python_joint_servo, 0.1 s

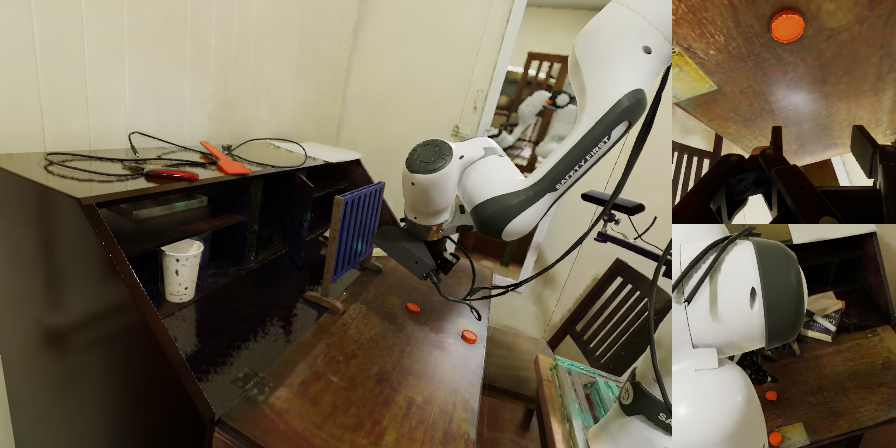R joints -34 -2 25 -148 -59 131 151, 396 -195 113, -8 -66 -75, 92 -33 20, 52. Camera 344 588 430, 33 -89 -33, -90 -39 16
arm.servo_j([-0.601, -0.043, 0.437, -2.591, -1.029, 2.284, 2.639])
arm.gripper.move(0.052)

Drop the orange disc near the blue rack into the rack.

arm.servo_j([-0.579, 0.166, 0.454, -2.499, -1.125, 2.183, 2.648])
arm.gripper.move(0.053)
